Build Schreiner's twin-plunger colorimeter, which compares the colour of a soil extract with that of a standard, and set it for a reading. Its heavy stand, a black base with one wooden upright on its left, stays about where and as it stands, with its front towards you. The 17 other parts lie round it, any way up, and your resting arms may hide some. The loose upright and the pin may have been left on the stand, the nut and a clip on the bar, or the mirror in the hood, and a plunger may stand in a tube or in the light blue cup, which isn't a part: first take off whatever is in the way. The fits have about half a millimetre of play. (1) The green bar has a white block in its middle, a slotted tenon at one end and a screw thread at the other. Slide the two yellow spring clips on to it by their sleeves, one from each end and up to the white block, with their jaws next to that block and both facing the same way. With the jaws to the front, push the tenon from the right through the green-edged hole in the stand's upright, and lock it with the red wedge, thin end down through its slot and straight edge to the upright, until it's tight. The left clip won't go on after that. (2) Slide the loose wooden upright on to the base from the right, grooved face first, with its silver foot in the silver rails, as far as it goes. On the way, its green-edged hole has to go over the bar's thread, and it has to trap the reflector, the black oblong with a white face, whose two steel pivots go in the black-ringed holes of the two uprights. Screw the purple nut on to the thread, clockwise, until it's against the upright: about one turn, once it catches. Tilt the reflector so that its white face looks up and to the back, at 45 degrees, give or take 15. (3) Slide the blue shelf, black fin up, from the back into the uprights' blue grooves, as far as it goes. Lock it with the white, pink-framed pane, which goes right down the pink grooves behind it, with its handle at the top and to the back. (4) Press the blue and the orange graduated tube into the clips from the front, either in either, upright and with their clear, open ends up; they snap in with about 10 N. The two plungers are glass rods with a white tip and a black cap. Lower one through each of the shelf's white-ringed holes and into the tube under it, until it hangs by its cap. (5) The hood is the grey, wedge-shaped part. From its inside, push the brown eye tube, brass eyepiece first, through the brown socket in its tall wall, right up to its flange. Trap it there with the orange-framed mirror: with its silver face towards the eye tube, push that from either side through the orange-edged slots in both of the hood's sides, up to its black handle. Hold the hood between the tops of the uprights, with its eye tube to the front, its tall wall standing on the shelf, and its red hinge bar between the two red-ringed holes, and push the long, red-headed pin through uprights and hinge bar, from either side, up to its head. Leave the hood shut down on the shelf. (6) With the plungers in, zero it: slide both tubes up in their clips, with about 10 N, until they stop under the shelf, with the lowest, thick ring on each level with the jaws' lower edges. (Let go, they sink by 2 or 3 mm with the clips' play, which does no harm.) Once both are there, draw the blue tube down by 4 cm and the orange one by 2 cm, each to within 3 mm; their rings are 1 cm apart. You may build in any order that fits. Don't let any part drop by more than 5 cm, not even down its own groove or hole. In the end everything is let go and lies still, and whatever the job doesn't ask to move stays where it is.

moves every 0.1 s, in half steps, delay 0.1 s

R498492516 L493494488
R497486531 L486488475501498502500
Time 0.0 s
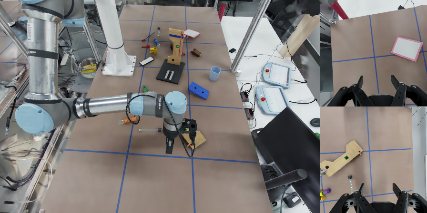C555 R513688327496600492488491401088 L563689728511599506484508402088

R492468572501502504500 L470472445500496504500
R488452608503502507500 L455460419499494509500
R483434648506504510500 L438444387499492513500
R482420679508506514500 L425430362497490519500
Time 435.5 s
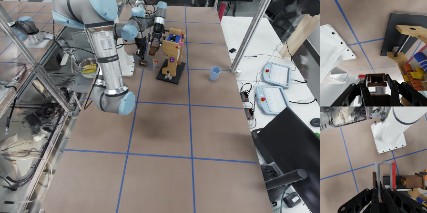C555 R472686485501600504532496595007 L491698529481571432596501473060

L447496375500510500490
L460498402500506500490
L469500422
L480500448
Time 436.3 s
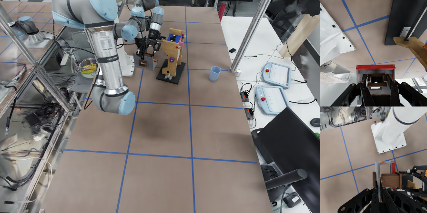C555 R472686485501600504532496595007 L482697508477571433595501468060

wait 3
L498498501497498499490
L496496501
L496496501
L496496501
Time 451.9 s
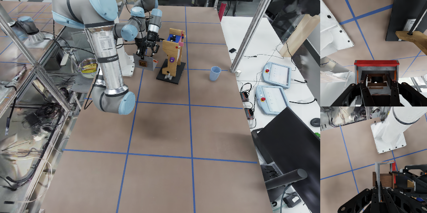C555 R472685485501600504532496595007 L479697502478570432595501469060

L503502507
R500502496 L502502506
R500502496 L501502504
R500502496 L501502504
R500502496 L501502504
R500502496 L501502504
R500502496 L501502504501500497490
R500502496 L501502502503498497490
R500502496 L500502500505498496490
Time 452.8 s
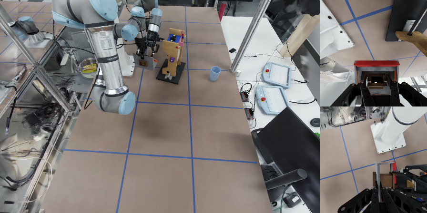C555 R472685485501600505532495595007 L479697502478570432595501469060

R500502496 L499504498504498494490
L499504496
L497504493
L494504491
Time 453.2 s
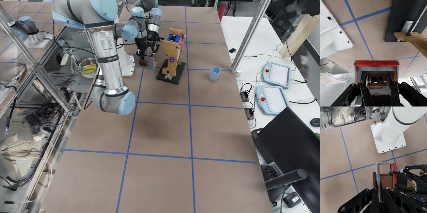C555 R472685485501600504532496595007 L480697502480571433595499470060

L494502491
L494502490
L494502490
L492500486
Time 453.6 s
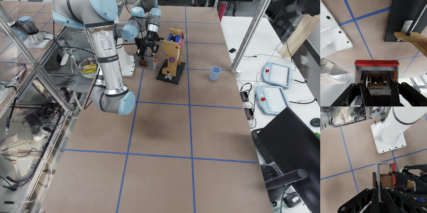C555 R472686485501600504532496595007 L479697501480572433595499470060

L491500482
L489500478
L500500500
L500500500
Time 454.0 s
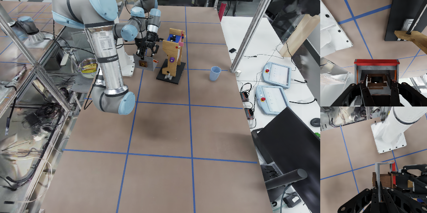C555 R472686485501600504532496595008 L479697500480572433595499470060

hold
hold
hold
hold
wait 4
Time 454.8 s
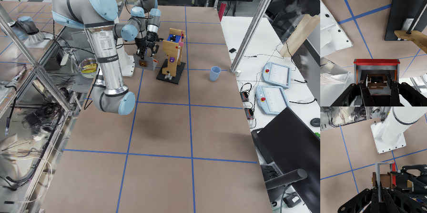C555 R472686485501600504532496595007 L479697500480572433595498470060

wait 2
L499500496
L495500493
L496500491
L495500487
L493500481
L489500478
R500498504 L487498473
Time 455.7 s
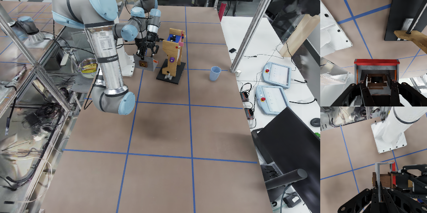C555 R472686484501600503532497595008 L479697499481572434595498470060

R498498507 L500500500
R500498504 L500500500
R500498504 L501500504
R500498504 L501500504
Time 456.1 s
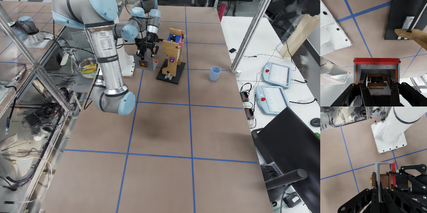C555 R472686484501600504532496595008 L479697498480572433595498470060

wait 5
L499500496
L498500494
L496500491
L496500489
L494500485
L492500480
L490498474
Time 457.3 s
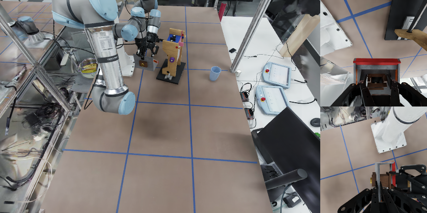C555 R472686484501600504532496595008 L479697498480572433595499470060

L490498469
L489498468
L489498466
L489498466
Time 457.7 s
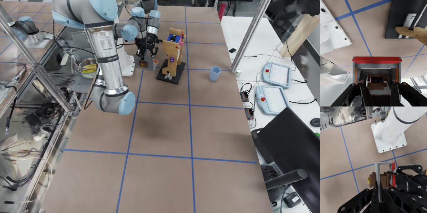C555 R472686484501600503532496595008 L478698495480572434595499470060

L500500500
L500500500
L501500504
L501500504
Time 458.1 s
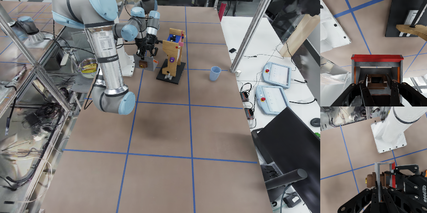C555 R472686485501600504532496595008 L477698494480572433595499470060

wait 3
L499500498
L498500494
L497500493
L496500491
L495500487
L495500483
L493500477
L500500500
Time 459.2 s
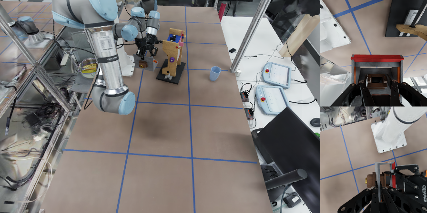C555 R472686484501600503532497595008 L477698493480572433595499470060

L500500500
hold
hold
hold
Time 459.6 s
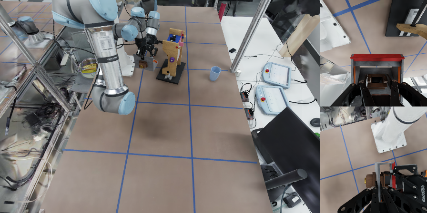C555 R472686485501600504532496595008 L477698493480572433595499470060

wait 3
L499500498
L498500494
L497500493
L496500489
L495500483
L494500479
L500500500
L500500500
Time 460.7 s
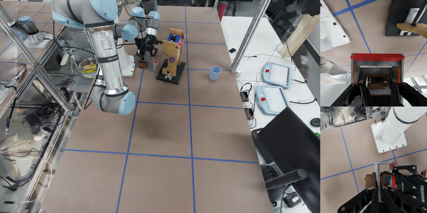C555 R472686484501600503532497595008 L477698492480572433595499470060

hold
hold
hold
hold
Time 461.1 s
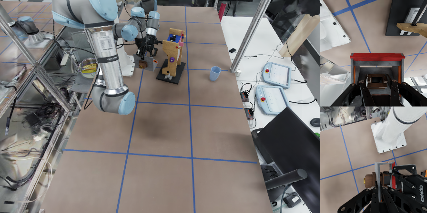C555 R472686485501600504532496595008 L477698492480572433595499470060

hold
L499500498
L498500494
L496500491
L496500489
L493500483
L491500478
L500500500
L500500500
hold
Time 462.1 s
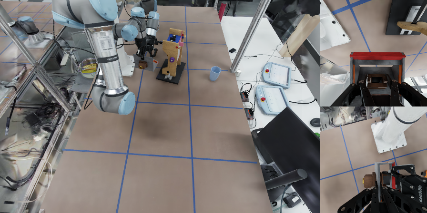C555 R472686484501600503532496595008 L476698491480572433595499470060

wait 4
L502502506
L504500509
L504502509
L503502507
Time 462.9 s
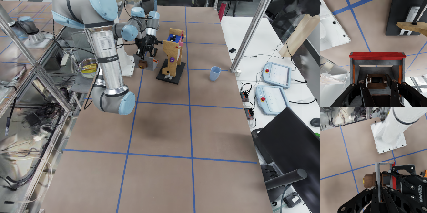C555 R472686485501600504532496595008 L477697492480572433595498470060

L502504506
R499502496 L504504505
R499502496 L503504503
R499502496 L503504503
R500502496 L503504503
R500502496 L503504503
R500502496 L503504503
R500502496 L503504501504498499490
R500502494 L503504501506496498490
R500502494 L503504501507496497490
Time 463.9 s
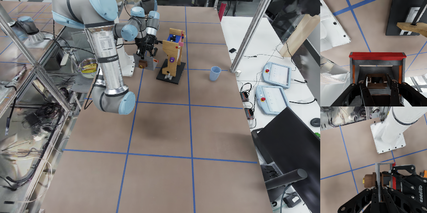C555 R472685485501600505532495595007 L477697492480572433595498470060

R500502494 L503504501507496497490
R500502494 L502504499507496497490
R499500496 L501504497507496497490
R499500496 L500504496506496498490
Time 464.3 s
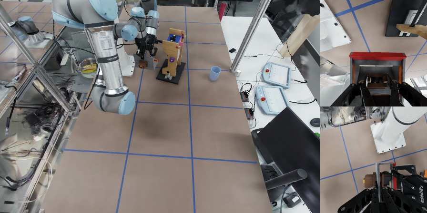C555 R472686485501600505532495595007 L477697492482574435596498471060

L499504492
L498504490
L496502491
L496502489
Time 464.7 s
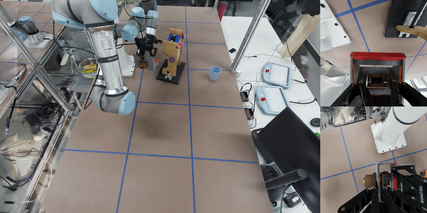C555 R472686485501600504532496595007 L477697492483575436596498472060

L500500500
L500500500
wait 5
L501502497
L500502496
L500500496
hold
L501498497
L499498498
hold
L497498499
L497500499
hold
L499502496
L499502496
L500502496
L502502495
L502500495
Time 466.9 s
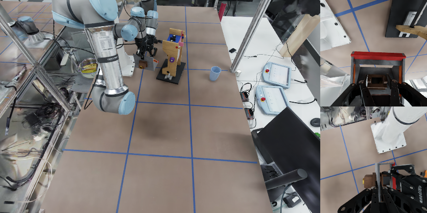C555 R472686485501600504532496595008 L477698492483575436596498472060

L501498497
L501496497
L499496498
L497496499
L496498500
L496500500
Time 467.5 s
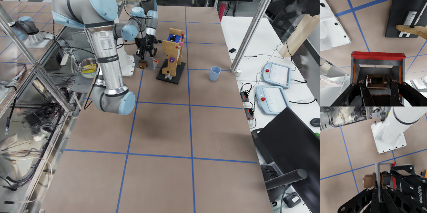C555 R472686485501600504532496595008 L477698492483575436596498472060

L497502497
L497504497
L499504496
L500504496
L500504496
L501502497
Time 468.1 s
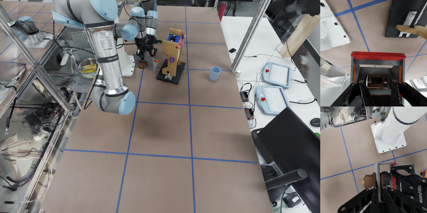C555 R472686485501600504532496595008 L477698492483575436596498472060

L499498498
hold
hold
hold
hold
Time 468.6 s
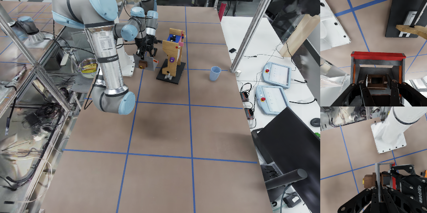C555 R472686485501600504532496595008 L477698491483575436596498472060

L500500500
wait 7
L501500504
L504500509
L504500509
L503500507
L502502506
R500502496 L503502503
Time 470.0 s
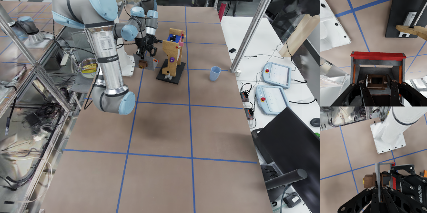C555 R472685485501600505532495595008 L477697492483575436596498472060

R500502496 L503502503
R500502496 L503504503
R500502496 L503504503
R500502496 L503504503
R500502496 L503504501
R500504496 L503504501504498499490
R500504496 L503504501506498498490
R500504496 L503504501507498497490
R500504494 L501504497507498497490
R500502496 L500504496506498498490
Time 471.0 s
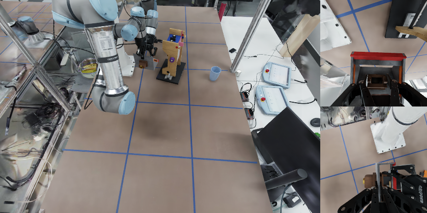C555 R472685485501600505532495595007 L477697493484576437596498472060

R500502496 L499504492
R500502496 L496504491
L500500500
hold
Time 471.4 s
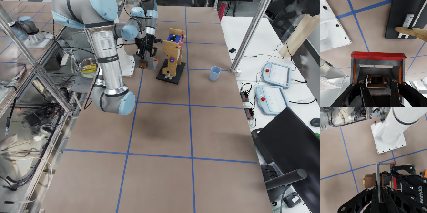C555 R472685485501600504532496595007 L477697492484577438596498473060

hold
hold
hold
hold
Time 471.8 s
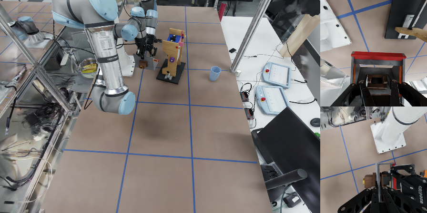C555 R472685485501600504532496595007 L477697492484577438596498473060

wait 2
R500502496 L499500498
R500502496 L500502496
R500502496 L500504494
R500502496 L502502493
L501500491
L501498491
L500496494
L498496494
L496496495
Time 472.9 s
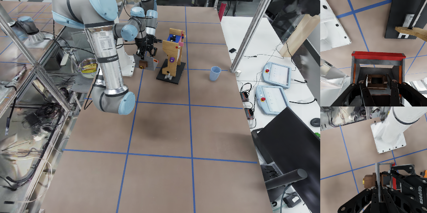C555 R472686485501600504532496595007 L477697492484577438596498473060

L494498496
L492500497
L494502496
L494504496
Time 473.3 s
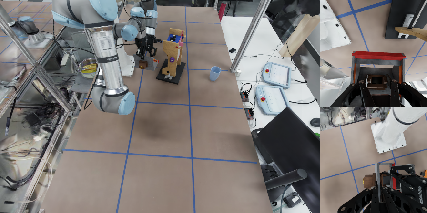C555 R472686485501600504532496595007 L477697492485577438596498473060

L497504497
L500504496
L502502495
L503500497
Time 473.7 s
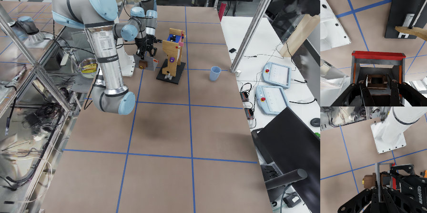C555 R472686485501600504532496595007 L477697491485577438596498473060

L503496497
L501494497
L497492499
L496492500
